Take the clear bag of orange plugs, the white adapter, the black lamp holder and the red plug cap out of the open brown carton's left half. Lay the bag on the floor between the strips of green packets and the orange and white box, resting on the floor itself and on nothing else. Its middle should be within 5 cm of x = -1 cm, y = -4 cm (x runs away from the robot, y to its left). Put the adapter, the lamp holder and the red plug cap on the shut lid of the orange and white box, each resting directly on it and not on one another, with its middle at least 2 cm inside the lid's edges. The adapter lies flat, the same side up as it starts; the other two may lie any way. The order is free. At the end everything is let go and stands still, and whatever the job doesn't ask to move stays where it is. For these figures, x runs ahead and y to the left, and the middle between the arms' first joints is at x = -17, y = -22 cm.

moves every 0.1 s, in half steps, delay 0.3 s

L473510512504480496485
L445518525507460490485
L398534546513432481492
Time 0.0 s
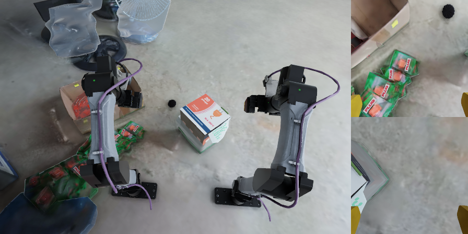C556 R587649361503588547600501491093 L451648369505589546599500489093

L369536565521414477500
L350542581525410477500
L343544593525412477500
L337546597523422479500
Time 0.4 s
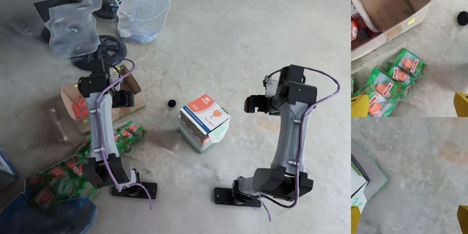C556 R587649361503588547600501491093 L441653371499589547599495512078

L335544597521432483500
L341548593517444487500
L347544595516454491500
L384550581510470493500
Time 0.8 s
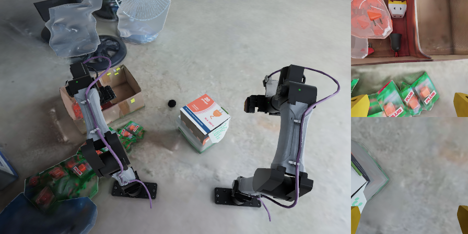C556 R587649361503588547600501491093 L416664381487588547583483554078

L419560565502482492500
L461562546496492492500
L478560537494498492500
L487534525
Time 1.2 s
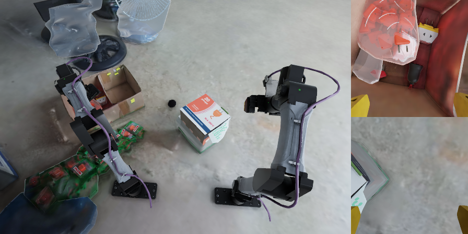C556 R587649361503588547600501491093 L395678393483589543567478571078

L489510521
L491490517506498502500
L491486517506498502500
L491488515506498502500
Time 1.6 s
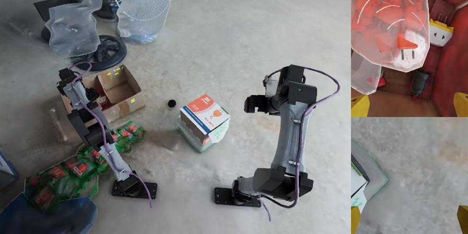C556 R587649361503588547600501491093 L392689396487592537564479574078

L491488515506498502500
L495494512
L498500508
L498504504
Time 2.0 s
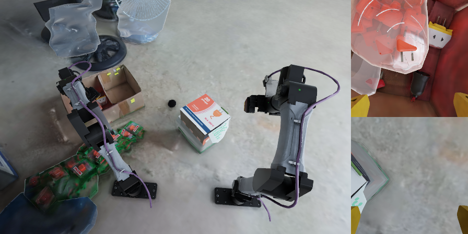C556 R587649361503588547600501491093 L391687397486591538564479574078

hold
hold
hold
hold
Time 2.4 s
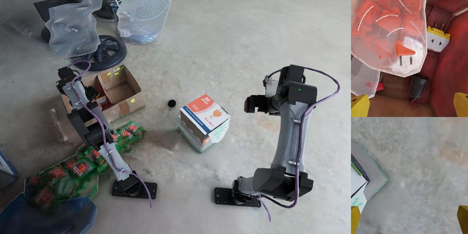C556 R587649361503588547600501491093 L391687398486591539563478574078

L502522506496502496500
L505546512492502492500
L505580518485504489500
L509600522481504485500
L511606525481506485500
L513600525483506487500
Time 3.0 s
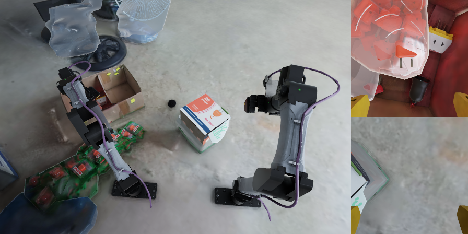C556 R587649361503588547600501491093 L390691399487592537563479575078

L511576519487504491500
L509554516490504493500
L507538514494502494500
L507532512494502494500
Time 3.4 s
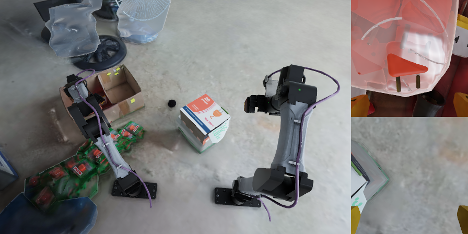C556 R587649361503588547600501491093 L391711402496597526563482576078

L510524501494502494500
L512516497494502496500
L512510497
L512510497
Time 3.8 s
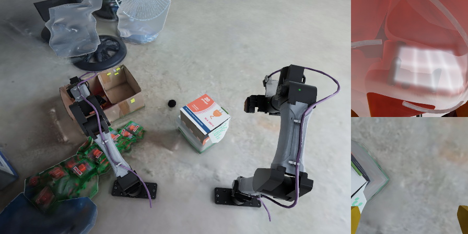C556 R587649361503588547600501491093 L390715405497597524563483576078

L512510497
L510510497
L510508495
L508506496
L506502494
L504502494
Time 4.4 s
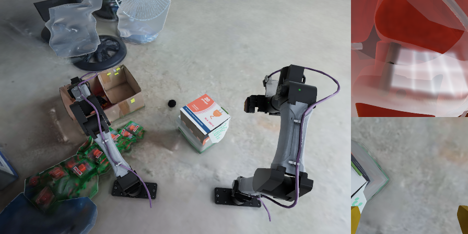C556 R587649361503588547600501491093 L390717405498597523563483576078

L502500494
L502500494
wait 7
L500500498500500500460
L500500498500500500460
L500500500500500500460
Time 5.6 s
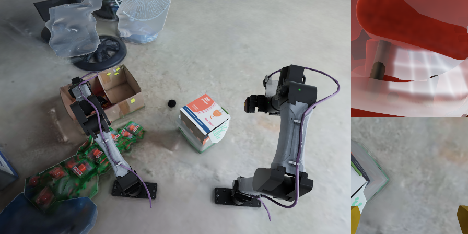C556 R587649361503588547600501491093 L391717405498597523563483576078

L500500500500500500460
L500500500500500500460
L500500500500500500460
hold
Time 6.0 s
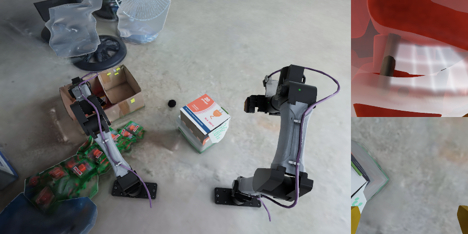C556 R587649361503588547600501491093 L391717405499597523563483576054

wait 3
L500482498
L502464498
L504430494
L504394494502500498490
L502352496506500502490
L498322502514500507490
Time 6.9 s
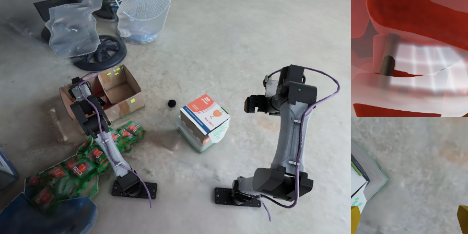C556 R587649361503588547600501491093 L392717404499598521563484576054

L502306498521500511490
L507302488523500513490
L521298475525500515490
L530288468529500518490
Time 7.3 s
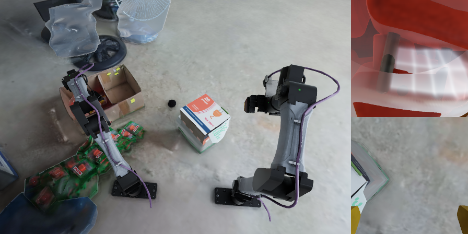C556 R587649361503588547600501491093 L393702403502598519563484576054

L549298453529502518490
L567314442527504517490
L594352427519504513490
L611392416510502507490
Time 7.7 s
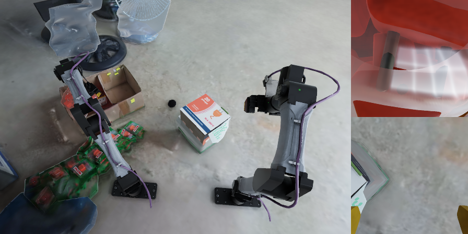C556 R587649361503588547600501491093 L396681398500597522564483575054

L619432409502500504490
L613452410500496506490
L607462412502494508490
L601462410505492512490
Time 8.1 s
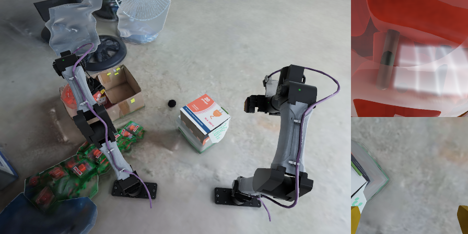C556 R587649361503588547600501491093 L411667388501597524567482572054

L597462410511494515490
L595464411515494519490
L595470411523500519490
L591474415529502518490
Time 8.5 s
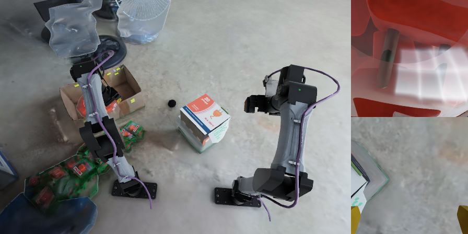C556 R587649361503588547600501491093 L435666371505599516569485571054

L588478421533510514490
L586478429537514512490
L585492437533524508490
L587506439528528504490
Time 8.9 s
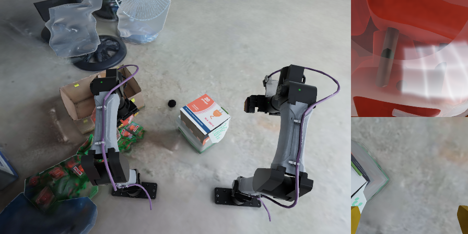C556 R587649361503588547600501491093 L453666355503598518575486564054

L577532450524528503490
L572552460524526501490
L555578481522510501490
L546592499522496499490
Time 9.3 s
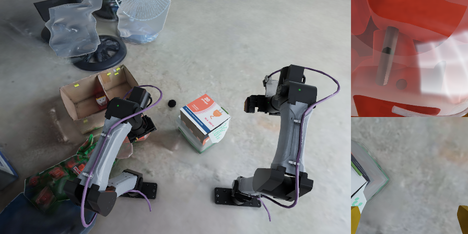C556 R587649361503588547600501491093 L473670337507598521591485539054

L537604518524486497490
L534610528526484495490
L534606536530486490490
L534602540529488488490
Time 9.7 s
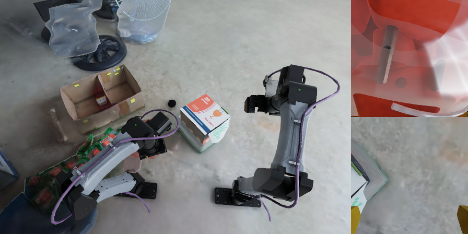C556 R587649361503588547600501491093 L480689326504599514596492528054

L533578546531490486490
L531558550531492486490
L529536552531492488490
L525524551530492490490
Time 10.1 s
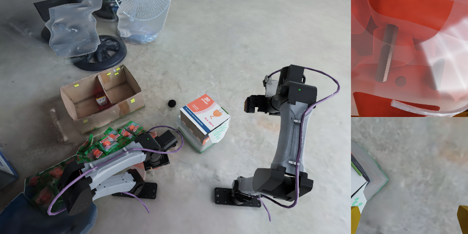C556 R587649361503588546600501491093 L481708324502599513595495530054

L519518547528492490490
L514520543526492493490
L510514537522494495490
L508508532518494495490
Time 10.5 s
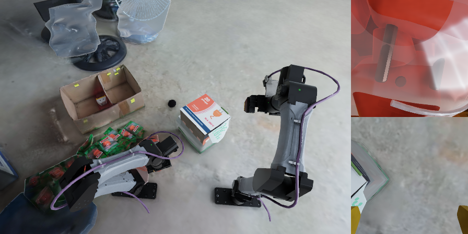C556 R587649361503588546600501491093 L483717325504599516595491530054

L508500530518494495490
L508500530518496495490
L508500530518496495490
L508500530518496497490
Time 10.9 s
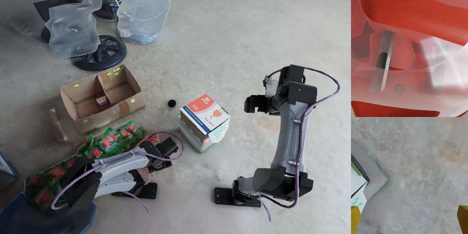C556 R587649361503588546600501491093 L484719326506598519594488531053

L508500528518496497490
L508500530518496497490
L503500514508498498521
L500498498500500500521
L500498498500500500519
hold
L502478500
L502458498502502498500
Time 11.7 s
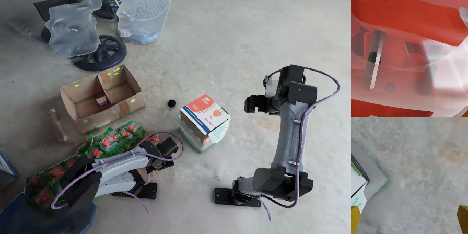C556 R587649361503588546600501491093 L484719326505598519595489531073

L502418496
L502386494504504496500
L491364490
L477360485498498504500
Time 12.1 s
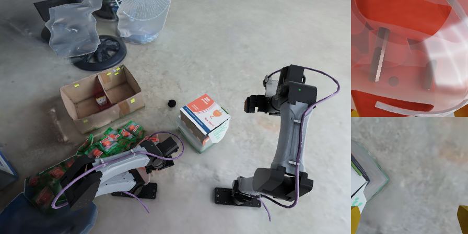C556 R587649361503588546600501491093 L484716326505598518595490530074

L438372501494474508500
L407384519493452510500
L366410546493428512500
L351426558493420512500
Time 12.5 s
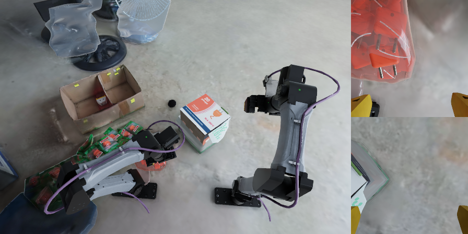C556 R587649361503588546600501491093 L487694328510597522594483529074

L345444567493434512500
L350452575495454512500
L356456582497484514500
L361456590499506514500
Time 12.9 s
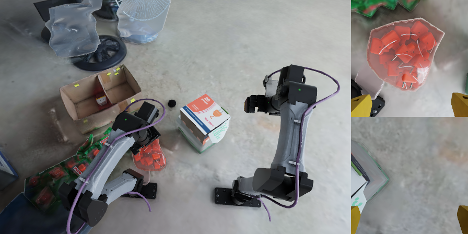C556 R587649361503588546600501491093 L467678339498597524572485567074

L361462598495528514500
L358464606495540514500
L356474610493550514500
L354484610495556514500
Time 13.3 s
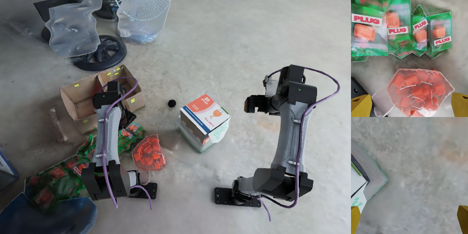C556 R587649361503588546600501491093 L438672354487598514558496581074

L352492608499554514500
L352494608503550516500
L358510604505542514500
L363524602505536514500
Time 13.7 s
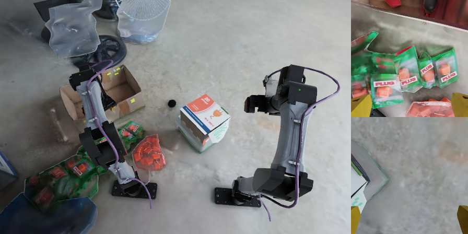C556 R587649361503588546600501491093 L414671371485598510573504568074

L396556578498524504500
L423578556492514498500
L467606526481510487500
L494622506475506481500
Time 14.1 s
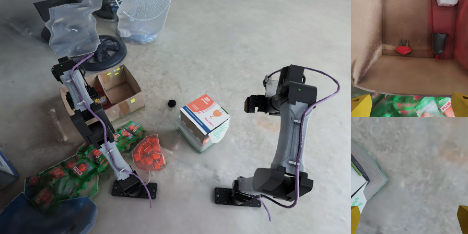C556 R587649361503588546600501491093 L394675385483598512582507556074

L506612496477504481500
L510598493481502483500
L508562498489502491500
L502534502
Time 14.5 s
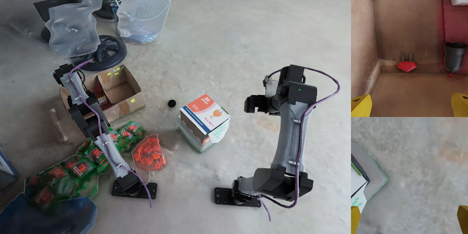C556 R587649361503588546600501491093 L389693389491600501586508551074

L498516504
L496510506
L496510504
L496510504
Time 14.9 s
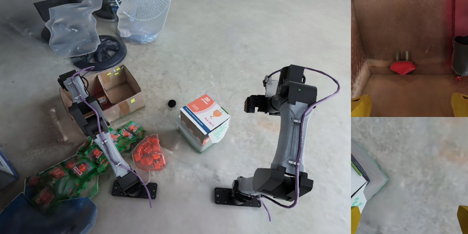C556 R587649361503588546600501491093 L390701387496600493586507550074

L498508504
L500506504
L500504502
L500504500
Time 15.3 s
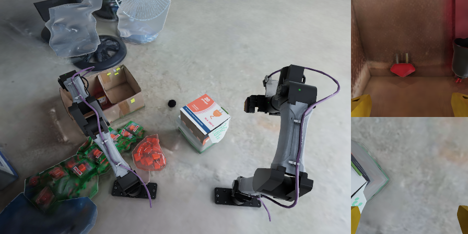C556 R587649361503588546600501491093 L390702388496600494586507550074

hold
hold
hold
L493520490498498492478
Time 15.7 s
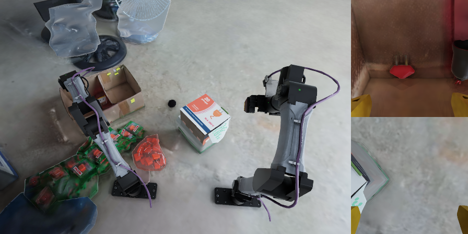C556 R587649361503588546600501491093 L390702388496600495586506550074

L487538481495496486478
L484562473491494482488
L482576465487494481500
L490568472487496485500
L501554484489498489500
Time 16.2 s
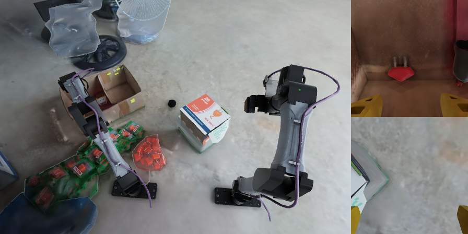C556 R587649361503588546600501491093 L389706387500600494586504550052

L506540492491500490500
L506532494494500492500
L504520496496500494500
L502508498
